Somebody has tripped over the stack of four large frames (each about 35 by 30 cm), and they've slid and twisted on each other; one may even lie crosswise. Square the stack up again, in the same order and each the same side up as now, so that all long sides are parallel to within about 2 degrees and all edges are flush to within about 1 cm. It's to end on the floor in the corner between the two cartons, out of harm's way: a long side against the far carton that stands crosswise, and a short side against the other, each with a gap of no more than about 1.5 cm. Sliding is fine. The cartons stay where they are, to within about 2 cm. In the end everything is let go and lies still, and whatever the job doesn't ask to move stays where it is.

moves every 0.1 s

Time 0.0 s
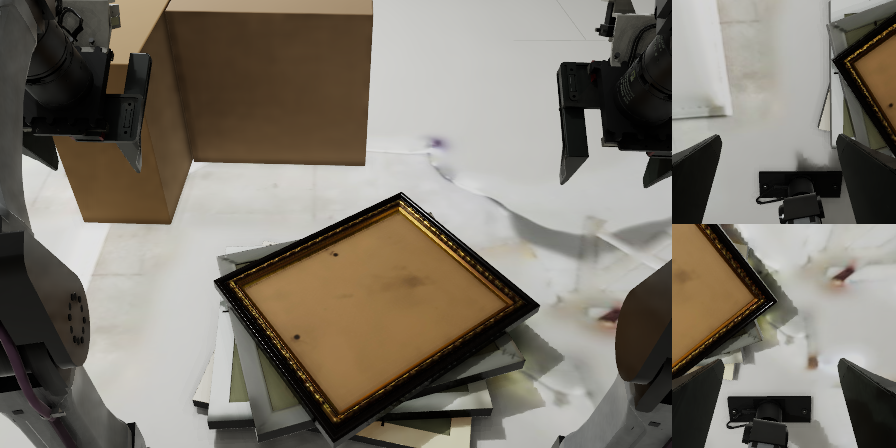C543 R574603379501587549600501497087 L437602381501587550600500498087

R501503507498505503477 L503512499497493496477
R502507514495510505477 L507524499495486491477
R503517520491519510460 L510534498491472485460
R504524523490526512469 L513534495489462481470
R503531520490532513460 L514532494488453480460
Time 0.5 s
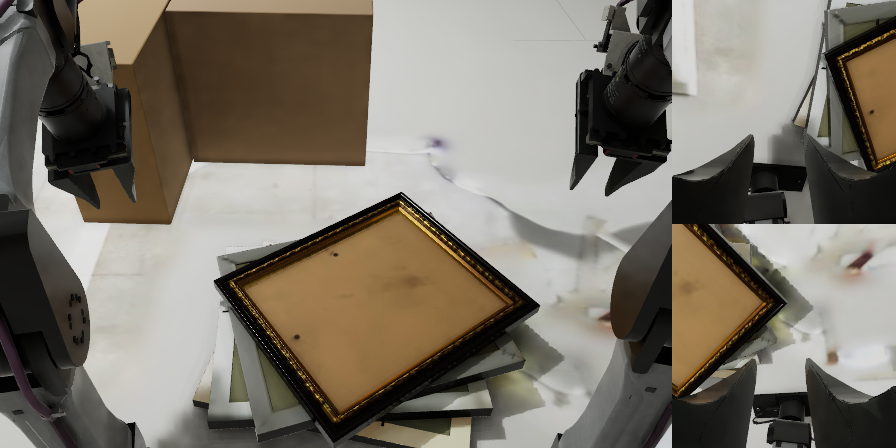C543 R574612385498593537598510480031 L439616380504593537596487523032

R504535518489536512472 L514531496488449481472
R505543515488538511481 L514531497487445483480
R506551513486539510495 L514531498487444485495
R506556510485540509500 L514534499486442488500
R506557509485541507500 L514537499485442490500
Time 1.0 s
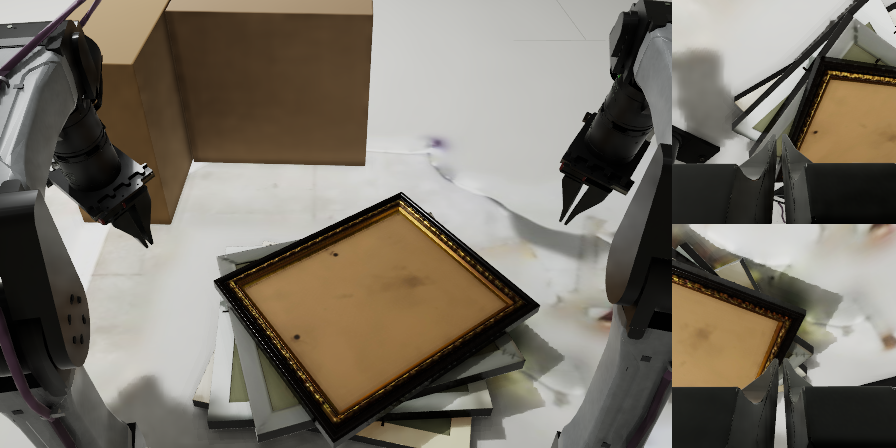C543 R575631390498598520578514439003 L445631377504598519559482579004

R506561508485541505500 L515543499485441493500
R505564507485541504500 L515548499485441496500
R505565505486538502500 L516555499486445499500
R505563504487536501500 L515561499488448501500
R505551503491526500500 L512560499492462502500
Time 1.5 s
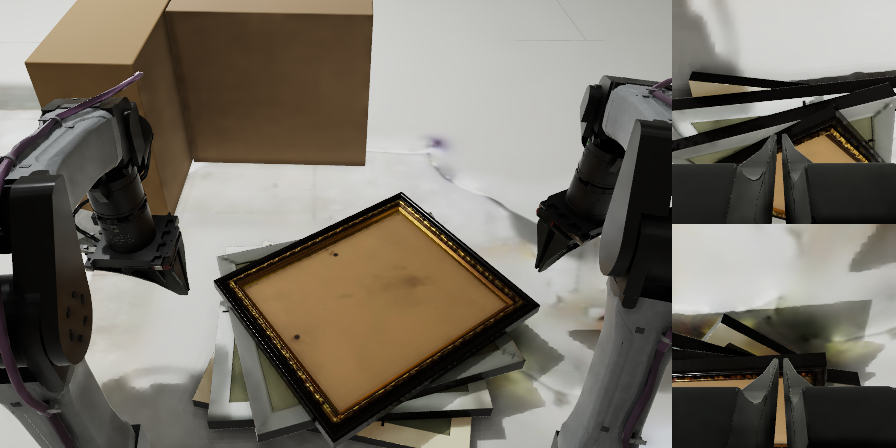C543 R575657393497600502543503410003 L452653375502600502500498600004

R505541501494517499500 L509555498495474503500
R501524498497510498500 L508537501497485502500
R498513495498506498500 L507522501498491502500
R495506493499504498500 L507508506499494502500
R493502493500502498500 L508503507500496502500
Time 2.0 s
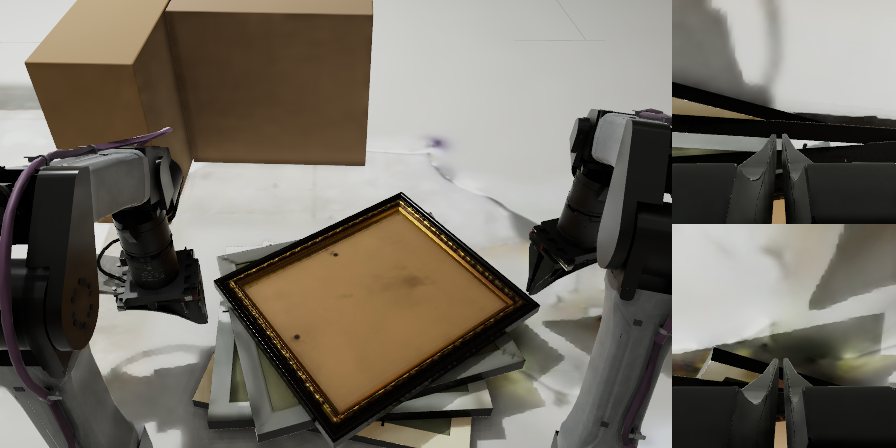C543 R574667391496600496533498406003 L456666375501600497485503599004

R494498496501501497500 L506501507500497502500
R497494500503501497500 L503498507501497501500
R501492503504501497500 L500497508502498501500
R502491502504501497500 L500496508502498501500
R502491502504501497500 L500496507502498501500
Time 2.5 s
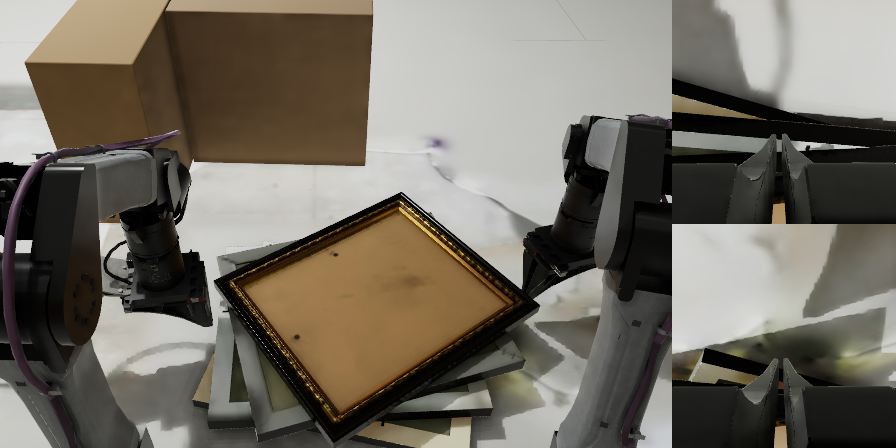C543 R572668390496600495533497406003 L457667375500600496484504599004

R502492502503501497500 L500496508503498501500
R502491503503501497500 L500496508503498501500
R502492503503500497500 L500496507502499501500
R503492503504500497500 L500496507
R503492503504500497500 L500496507502499501500
R502492503503500497500 L500496508503499501500
R502492502503500497500 L500496508503499501500
R502492502503500497500 L500496507
R497489497503501497500 L505495512
R491487493503501497500 L510494517
R489488485503502498500 L508494523503499500500
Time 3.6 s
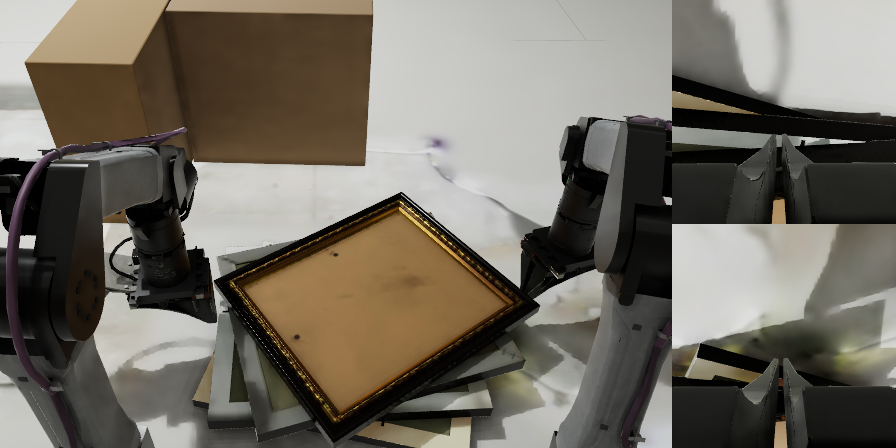C543 R570668388496600495533497406003 L459667377500600497485503599004

R490490481502504498500 L502494526504499500500
R490493472502508498500 L497495530503499499500
R487494467502511498500 L494495535503501499500
R483494461502512499500 L495495539503503498500
R480495461503513499500 L497495540502504498500
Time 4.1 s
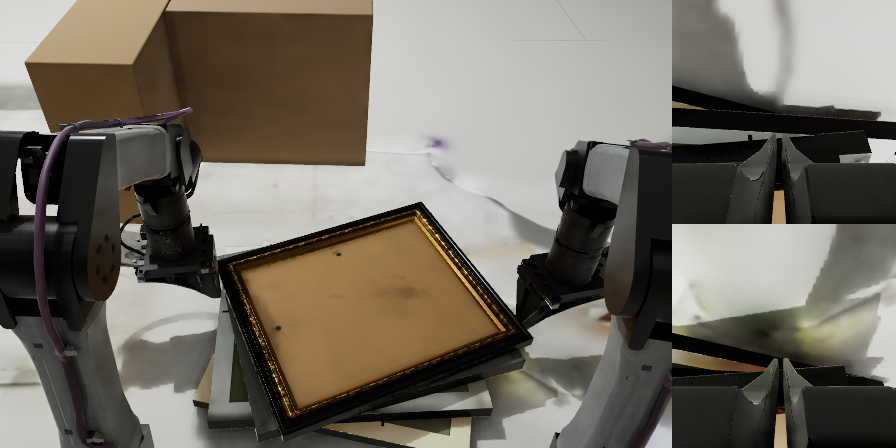C543 R566667375497600494525495403003 L458667387500600498486502599004

R480496461503515500500 L504495542502507498500
R480497462503516500500 L511495543502509497500
R479497463503517500500 L518495544502511497500
R478498464503517501500 L522495543501512497500
R479499471503515501500 L526496537501513497500
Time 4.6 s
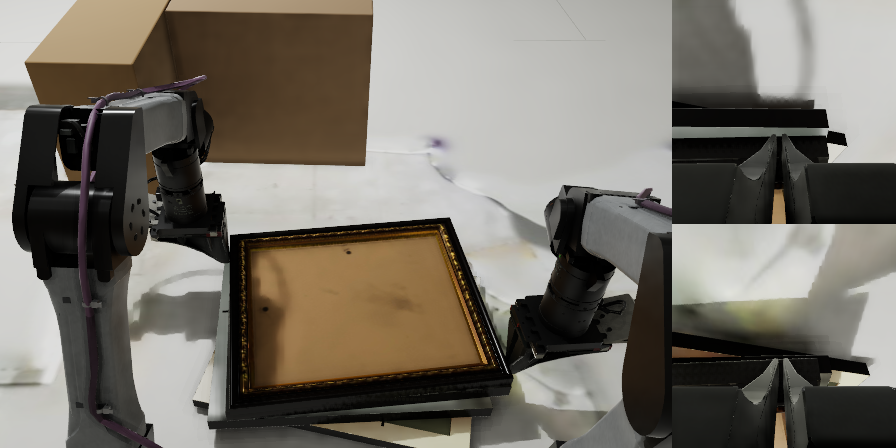C543 R559666357499600498506499400003 L460667406499600498496502600004

R480499475501514501500 L527496531501513497500
R495500482500511500500 L510496519501509498500
R510500488500509499500 L494496512501506499500
R512502495500506500500 L484485491501507500500
R509504499500503501500 L480474475502509501500
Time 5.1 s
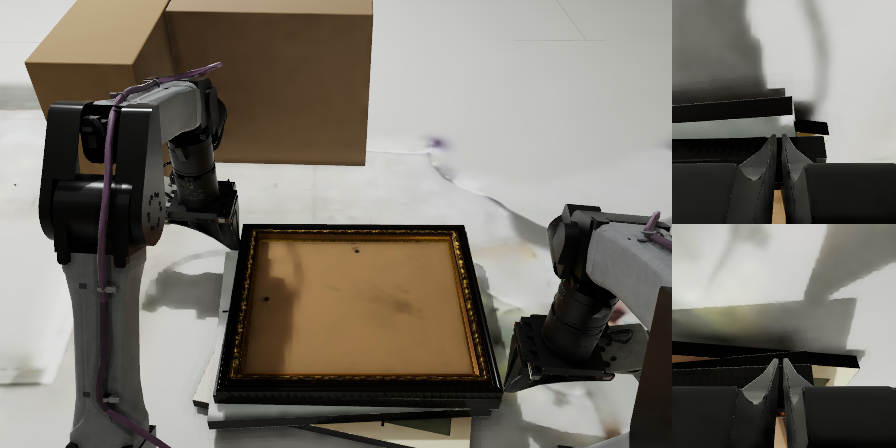C543 R558667351499600499493499400003 L461667410499600498507502600004

R505505501501501502500 L479465453503512501500
R505506502500501503500 L481457439506515502500
R505506503500502504500 L489459432508518503500
R506507503500502504500 L494468429508520504500
R506506503501502505500 L501478427507521504500
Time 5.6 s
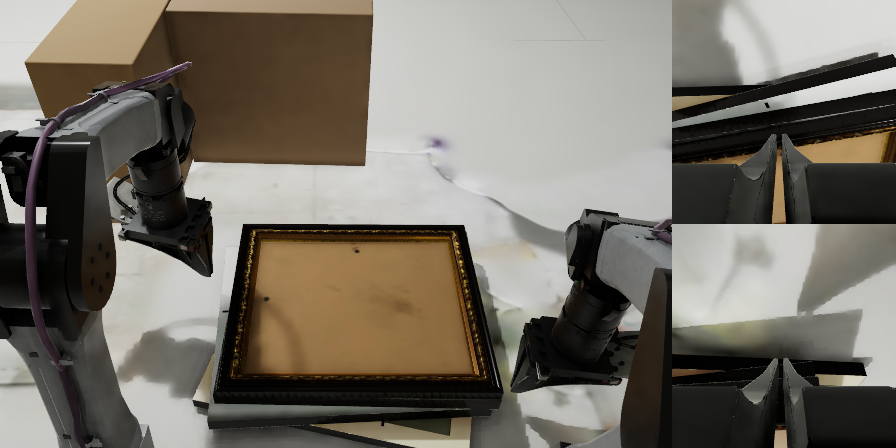C543 R561669353495600499489498401003 L457653384498600504526497597004

R505506503501502505500 L507484426507522504500
R505506503501502506500 L515490427508523504500
R504506504501502506500 L519494427508522503500
R503507504501502506500 L523501428506521503500
R503507504501502506500 L525506430505520503500
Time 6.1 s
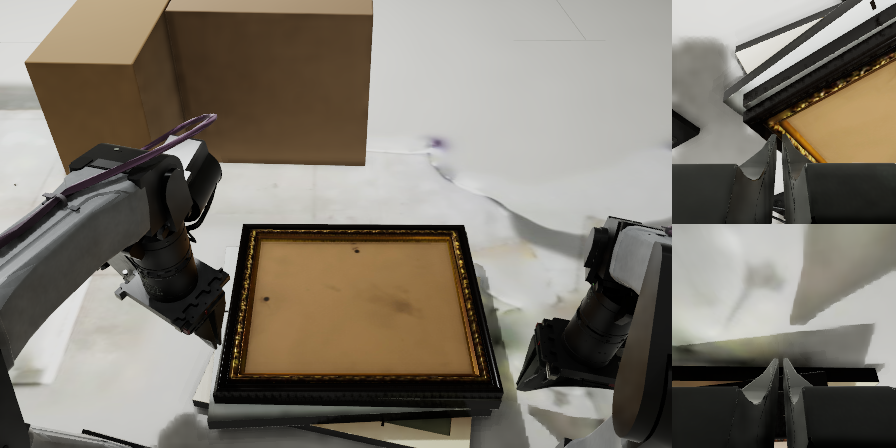C543 R564671355489599500484498401003 L466650353498599515557489581004

R502507505501503506500 L530514436500518506500
R501507506501503506500 L533521441497515510500
R497507507502503505500 L537534454501510505500
R495507507502503505500 L538544463506506498500
R491506507501502504500 L535550482510499493500
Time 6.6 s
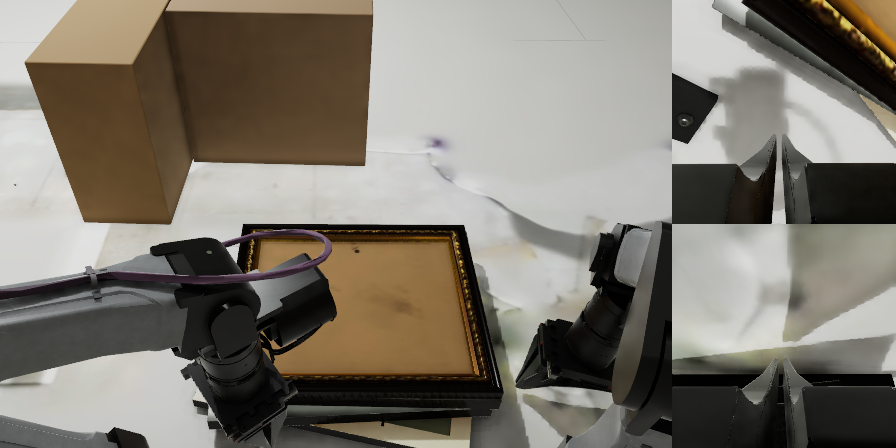C543 R564674357484599502480499402003 L484662330501598518581489558004

R489505508500502503500 L530552495510495492500
R490502514 L523537506507492496500
R492499520 L517521509504493501500
R496497519 L511507509503495501500
R500494518503502500500 L507500506502497500500
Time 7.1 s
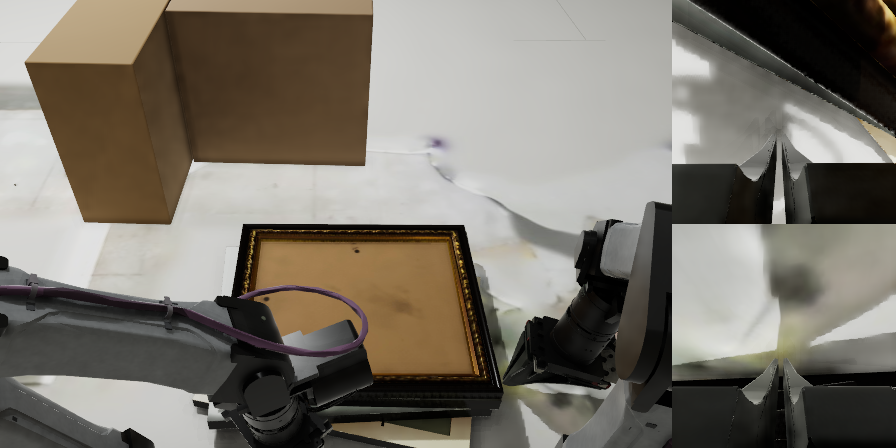C543 R561676360482598499480495402003 L492675330503597523578483560004

R501494514504502500500 L507495505503498498500
R501494512504501500500 L507494505502499498500
R501494512504501500500 L507494505502499498500
R501494511503501500500 L507494505502499497500
R501494511503501500500 L507494505502499497500
R501495511503500500500 L507493505502499497500
R501495511503500500500 L507494505502499497500
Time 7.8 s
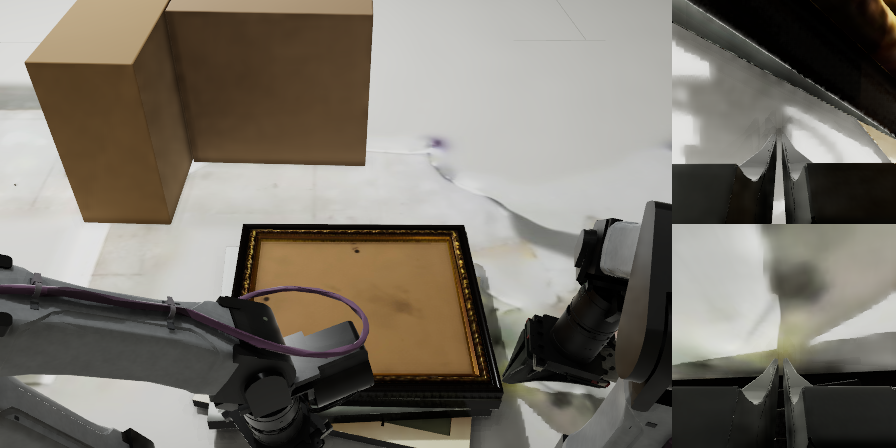C543 R561676360482598499479495402003 L492676330502597523578483561004

R501494511503500500500 L507494505502499497500
R501494511504500500500 L507494504502499497500
R501494511504500500500 L507494504502499497500
R501494511504500500500 L507494505502499497500
R501494511504500499500 L507494505502499497500
R493497513504500499500 L508493511501495497500
R483501513 L509493517500492496500
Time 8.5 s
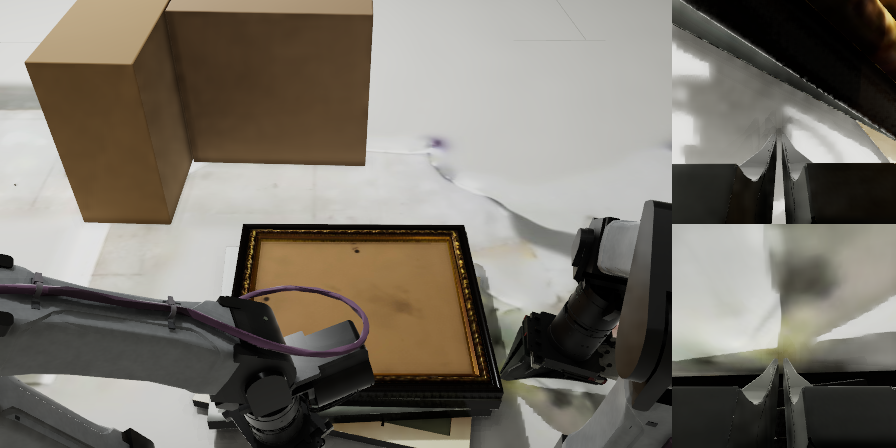C543 R560676362482598501480498402003 L493676331502597524577483562004

R479501512 L511492525499488495500
R479501507 L513492528499487494500
R479497509499503502500 L511492532500485493500
R477494514499502504500 L507492536502484492500
R474494524500501504500 L500494539505482491500
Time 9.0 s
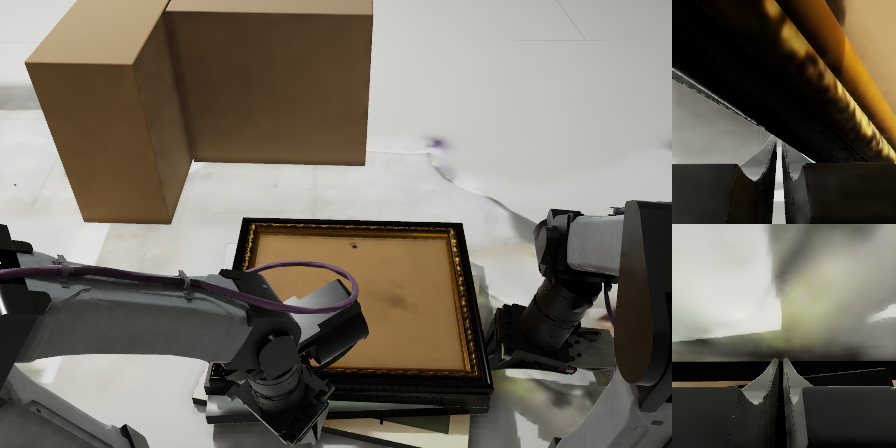C543 R552676366483599501481498402003 L494675342503597523563480575003

R473493534501500504500 L494496544508481491500
R471493537501500505500 L487497543506480494500
R470494539502500505500 L482496540502479495500
R470494539502500505500 L481495537498479496500
R471494540502499505500 L483494536495479495500
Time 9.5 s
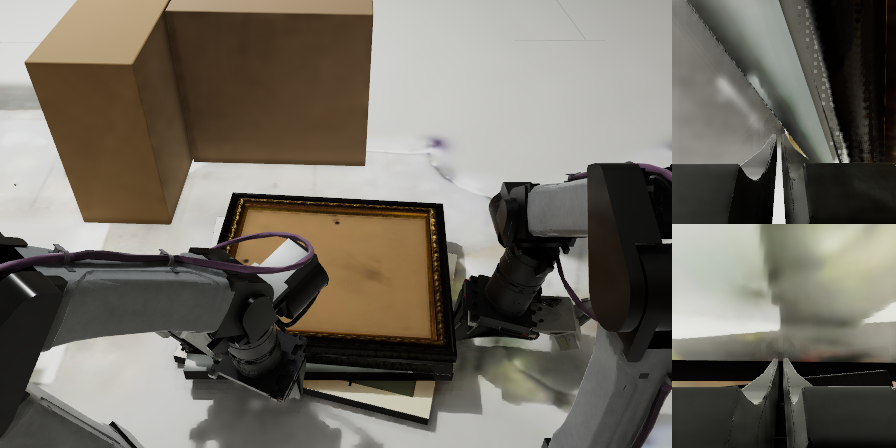C543 R543676379483598500484497401003 L487676356502597525538476589003

R471494540502499504500 L487492537494482495500
R471494539502499504500 L489491538495484494500
R470494538502499504500 L489491538495487495500
R471494537501499504500 L489491538495489496500
R470494536501498504500 L488491538498492496500
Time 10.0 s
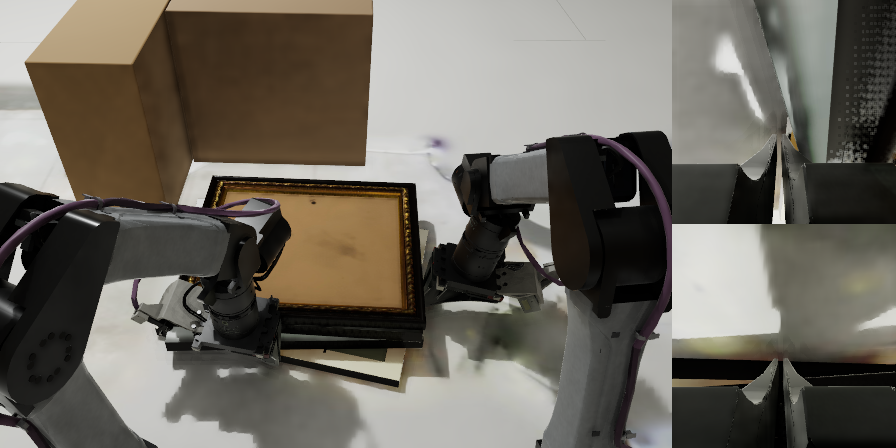C543 R535676394482598502486499401003 L479676368499599513517487598003

R470495535501498504500 L488491539502494496500
R469495535501497504500 L487489540504496496500
R469495535501497504500 L486490540506498497500
R491495530501498502500 L492489546508499497500
R514494525500499501500 L499489551510500497500
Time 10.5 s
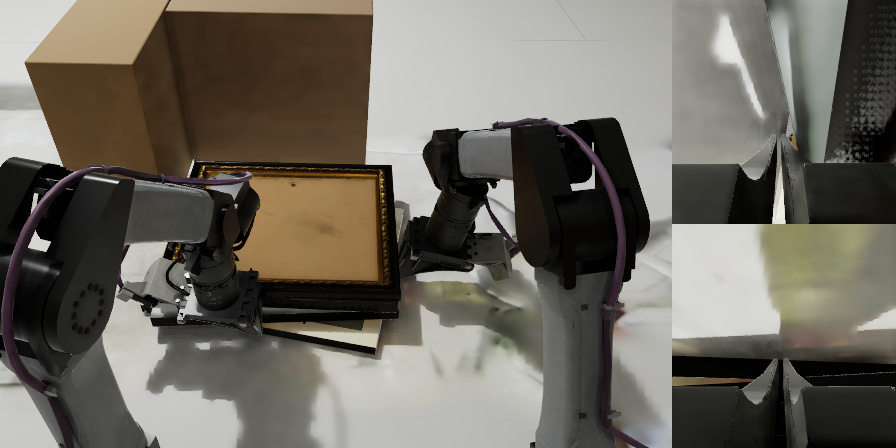C543 R528676407481598501489499401003 L473676379500599513512487598003

R527493511500499499500 L504489553510500497500
R535494503501498497500 L504488555510499497500
R530496489501495496500 L503487551509499497500
R524496481502493494500 L502488547508498497500
R520494470503491493500 L502488541508498497500
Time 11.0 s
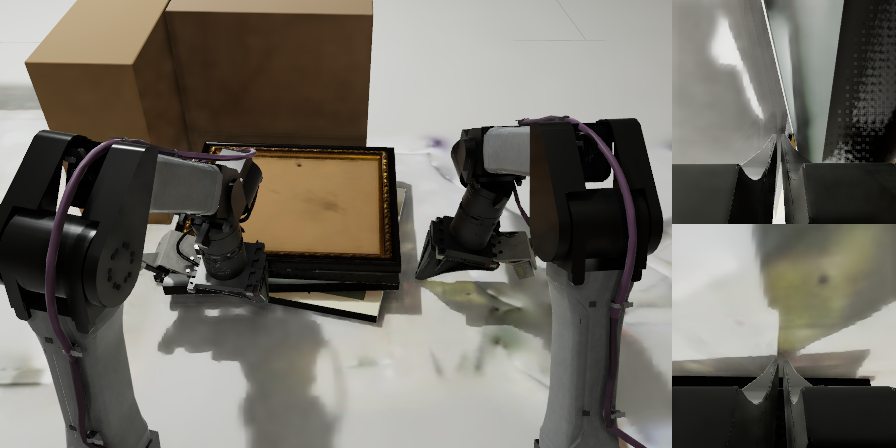C543 R537676405482598498492497400003 L474676394501598518513482598003

R519489467505491492500 L502488536507498497500
R517487466507490492500 L501488531507499498500
R516489463508489491500 L501489528506499498500
R508492458509486489500 L499489514503498498500
R499493454510484487500 L497488501501498499500
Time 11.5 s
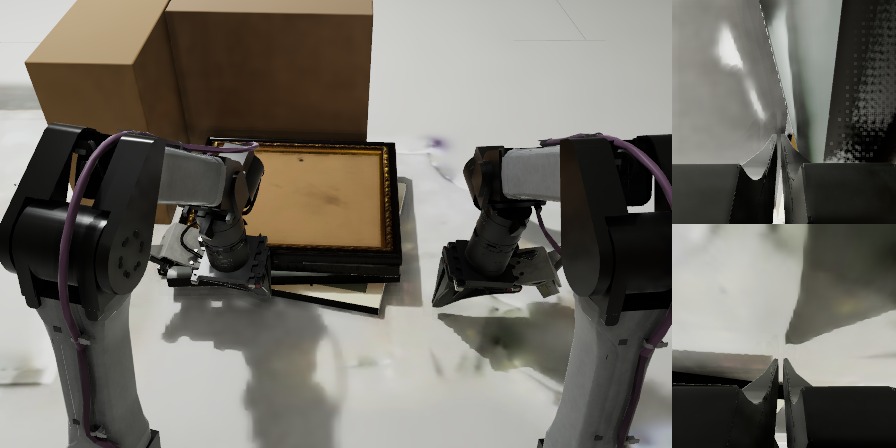C543 R541673389490599504505505400003 L475676396501598518514482597003

R483495460512482487500 L492489489499498499500
R471496467513482488500 L488489479497498499500
R463500481512485489500 L478488478497496499500
R460503491510489491500 L471489481497495499500
R459503503508494493500 L466492485498495499500
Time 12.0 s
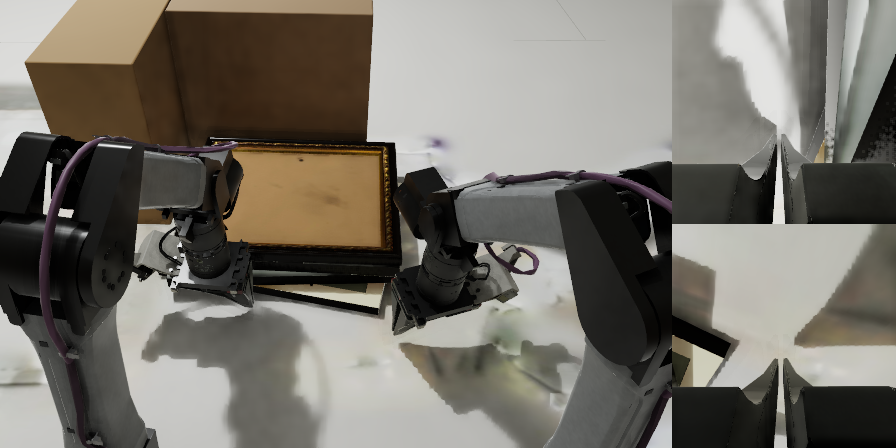C543 R524673378496598518532518407003 L467675390500599513509488599003

R459503507506498494500 L466494484498495499500
R457504516505497494500 L467498483499496499500
R454501524505496495500 L468500483499497498500
R462499528505502497500 L478500495
R472499527504508499500 L489498508
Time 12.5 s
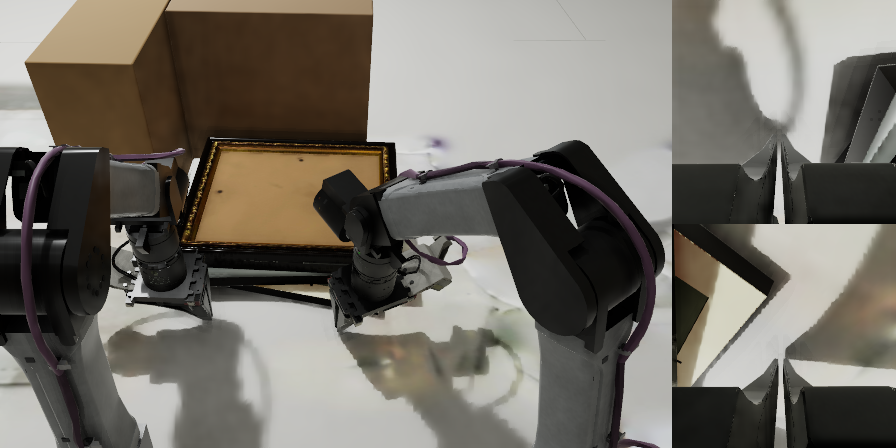C543 R504675383498598521539520410003 L454676385498600509502491600003

R488498518503509499500 L498496510
R496498512502507498500 L500496510
R500498506502504498500 L499495508
R500499506502502498500 L499495507
R501499505502501498500 L499495507
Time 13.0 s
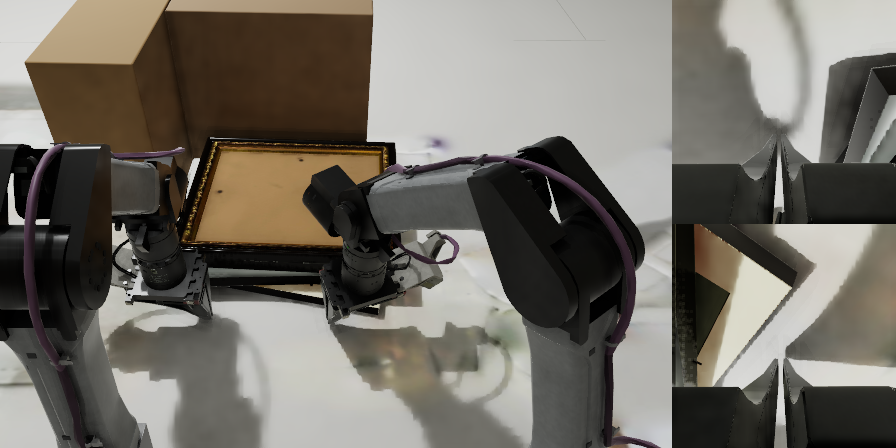C543 R502675385499598522533521408003 L454676385499600508504492600003

R501499504501501498500 L499495507
R501499504501501497500 L499495507
R501499504502501498500 L499495507
R500499505502501498500 L499496506
R501499504501501497500 L500498503
R501499504502501498500
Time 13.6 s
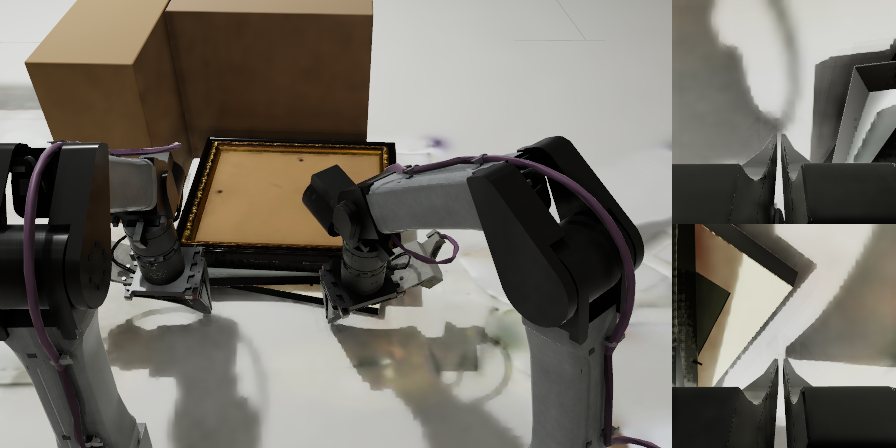C543 R502675386499598521533521408003 L454675387500599510504490599003

R500499505502501498500
R501499503501501497500
R501499503502501498500
R501499504502501498500
R501500503501501497500
R502502505501501498500 L504501511
R503504507502502498500 L508503522
R505502515504504498500 L509502534503499501500
R507499524506506499500 L508501539505498501500
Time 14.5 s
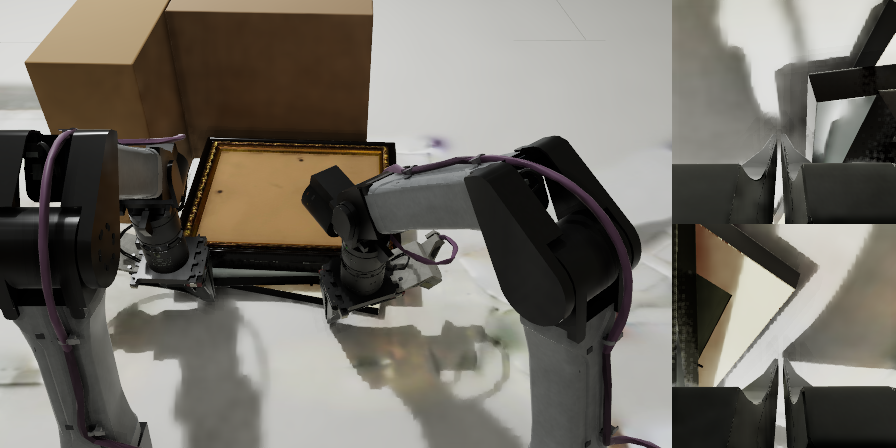C543 R502675386499598522533521408003 L454676395500599511503489599003

R514498533506510499500 L508500523503499500500
R522496542506513500500 L507500507500500500500
R525496543505514501500 L507499499
R527496543505514501500 L507499497499500500500
R530495545507515500500 L506499497
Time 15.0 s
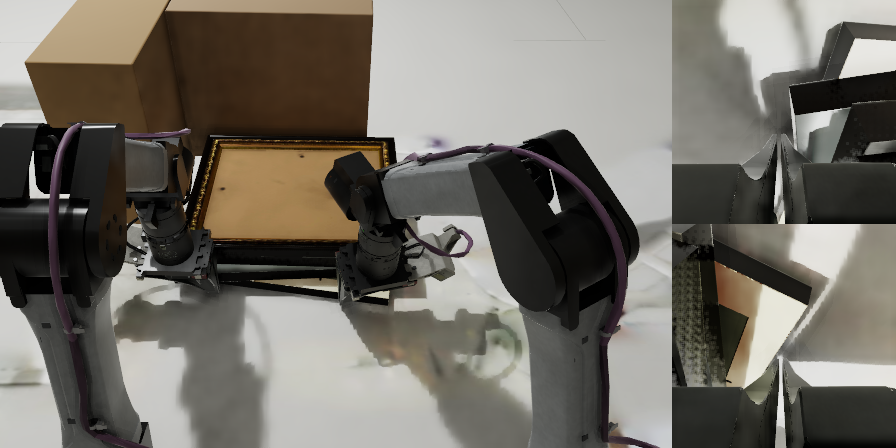C543 R507675395497598521522521405002 L455676398500599511503489599003

R531494546509515499500 L506499499
R534488547521513497500 L506499499
R535482547532512496500 L505499500
R536478540533512494505 L505499500
R538471539530513493505 L505499500
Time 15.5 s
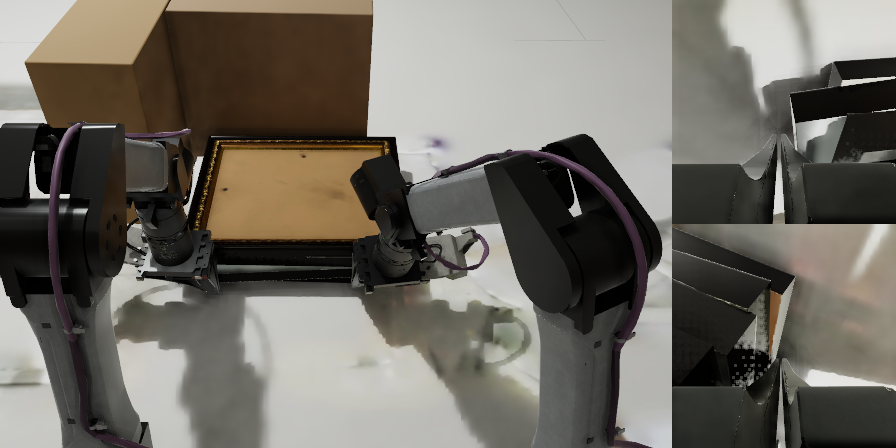C543 R512676403494591540514541410001 L455676397501599510503490599003

R531477526517510492505 L504498509503500500500
R527482515508509491505 L502497518506499501500
R523489501500506491505 L497496529512498501500
R515495487493501493505 L493495541518497501500
R507495489494500496500 L488489542525497501500
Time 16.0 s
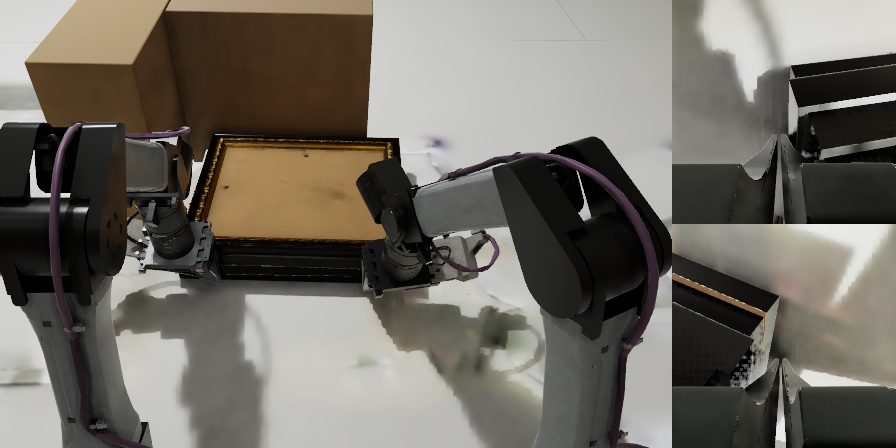C543 R516676401500592539514538409002 L454676403500598520503480598002

R503494496 L484485536528497501500
R502494500 L483477541528495502506
R502494501 L483469546526493503506
R506489517509503499500 L489479528512494504506
R509485533517506499500 L494489510501494503506
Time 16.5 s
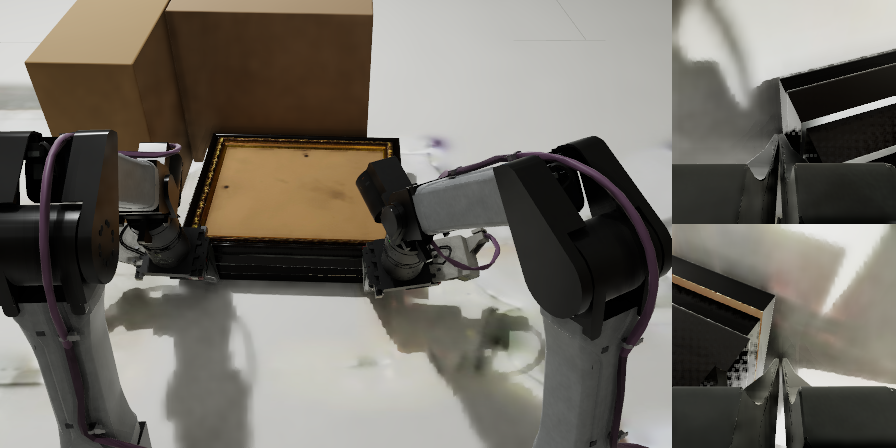C543 R516676401500593538514537408002 L454677404504595530506470595000

R514477540521509499500 L497492499495495503506
R521471541522512498500 L501496488490497502506
R518476529516509497500 L502499490492499502505
R516484518509507496505 L502502494496499502505
R513484497498504496505 L498499494498499502505
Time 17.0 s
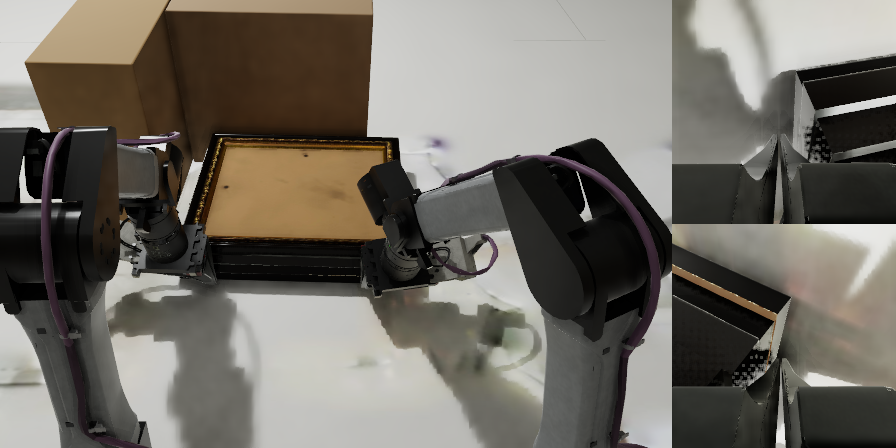C543 R516676403498590543515543411001 L453676402503598522504478598002

R509485477488501496505 L495497489497499502505
R526486473487501499505 L490486484496500503505
R539489480491501503500 L486475483497501503500
R558485489492503508500 L475456482498504504517
R571485487489503510500 L467443484499507505516
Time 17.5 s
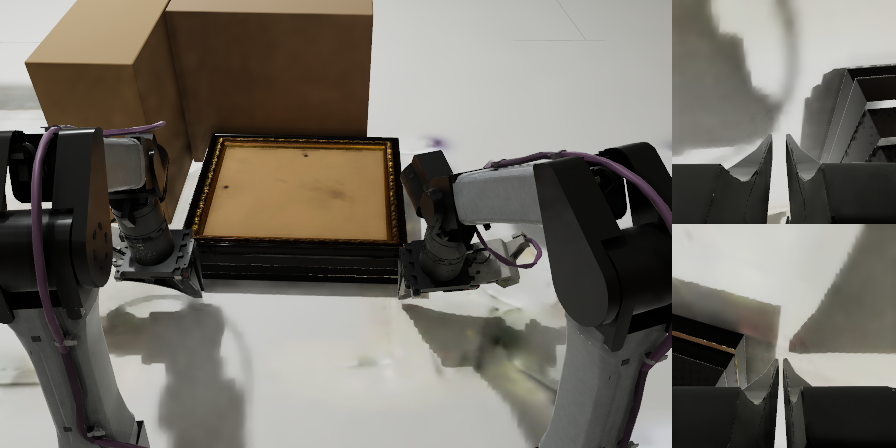C543 R533674395500597525507525403003 L449670392503600508504492600014

R559492511489503515500 L461439480498511505540
R542497534490502520500 L458443477496514505539
R518501562494501519500 L462455477496514504540
R505504573496500517500 L467465481498513504528
R496503577499499513500 L475475483500511503524
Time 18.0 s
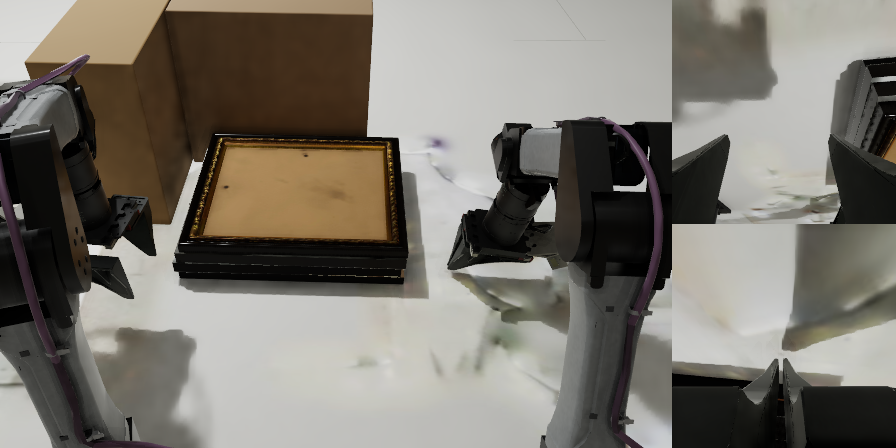C543 R549675414483598511495510401003 L435651383503600499515501599079

R493502580501499510500 L479480485501508503513
R493502568502500506500 L484484487501506503505
R493503556502500503500 L488484490502504504500
R479502532502499503500 L493486494503503504500
R466502517502499504500 L495487496503502504500
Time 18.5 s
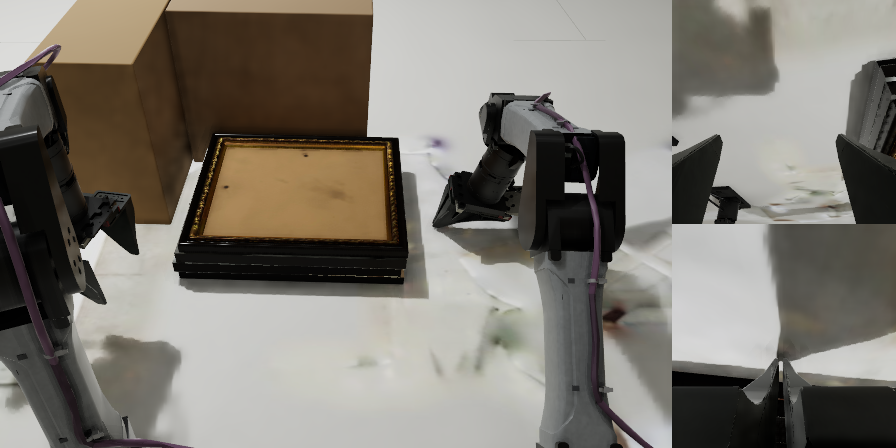C543 R546677437477597512495511401003 L430648380504600497520502598086

R451499504501498506500 L496489497503501504500
R444498503502497507500 L496490497502500504500
R452497502502499506500 L496491497502500504500
R462497500501501504500 L496491497502500504500
R464497499500501504500 L497492497502500503500
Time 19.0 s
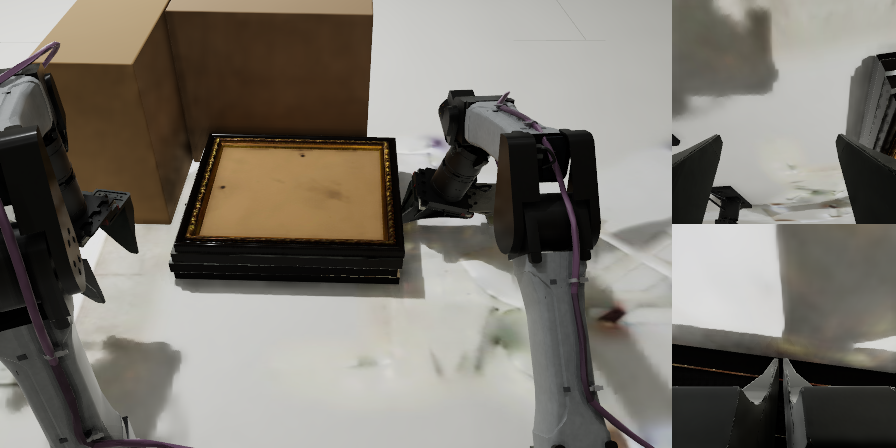C543 R531676439474595515496515401003 L430647379504600497521502598086

R459495497501500504500 L497492497502500503500
R453494496501498505500 L497492497502500503500
R452494495501498506500 L497492498502500503500
R454492493501496508500 L497492498502500503500
R456491493501495510500 L497493498502500503500
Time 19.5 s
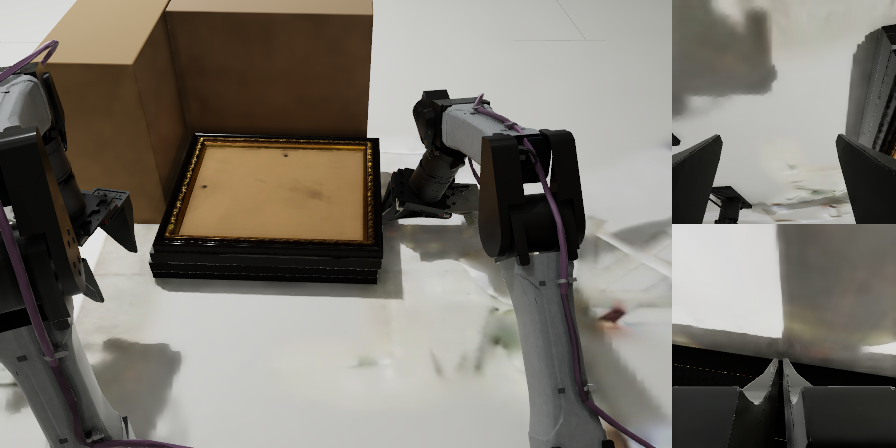C543 R523677440475595517495517402003 L430647379503600498521501598086

R450487490501493512500 L497494498502500503500
R443484488501491513500 L497494498502500503500
R444489490501491502500 L498495498502500503500
R443494492502491492500 L498495498501500503500
R444494494502491484500 L498496498
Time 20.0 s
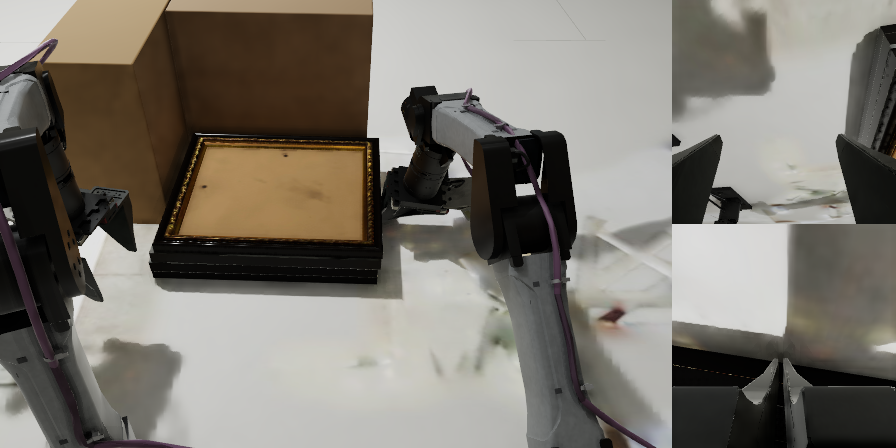C543 R523676440488598518497518402003 L430646379503600498521501598086

R445496495502492483500 L498496498
R454498496502493490500 L498496498
R464500496502494497500 L498496498
R483496493499497499500 L498496498
R504492492497500498500 L499496498
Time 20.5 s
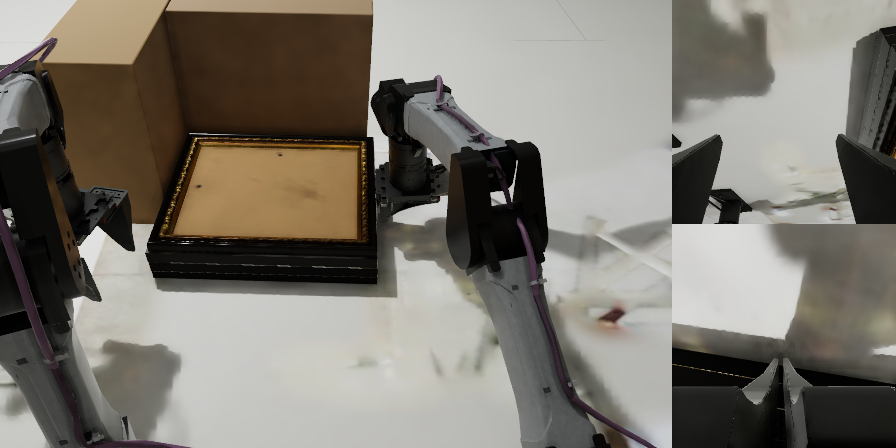C543 R524675440509598518500518402003 L429646379501600499521501598086

R514481485496499500500 L500497499
R524472481496498503500
R530456467494494504534
R535438459494491505534
R533428457496488506540
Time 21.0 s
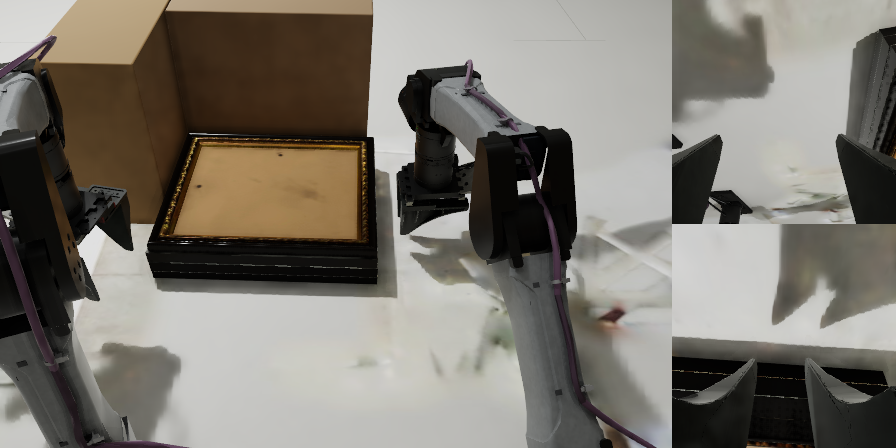C543 R533666428505600505503504400041 L429645379500600499521501598086

R527430456497486507540
R521445460498488505540
R518458465499491504522
R511474477500494502507
R506484486500496501500
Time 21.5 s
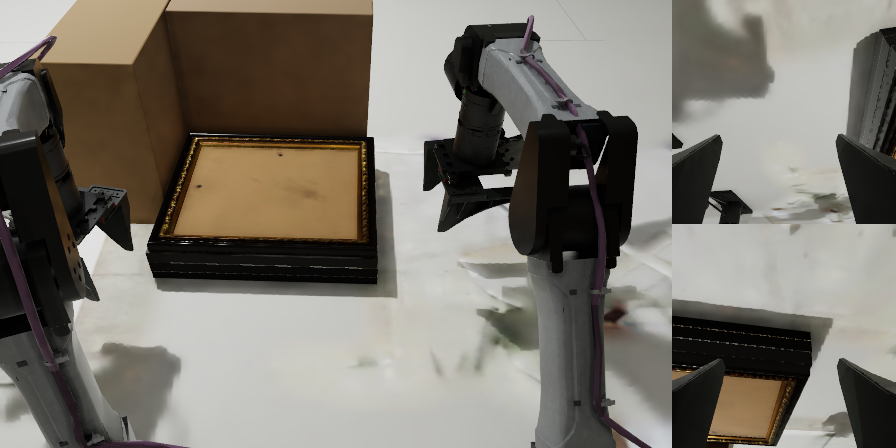C543 R540649416500600502513502401086 L429645379500600499521501598086

R503490492
R503492493
R503492494
R503492494
R503492494
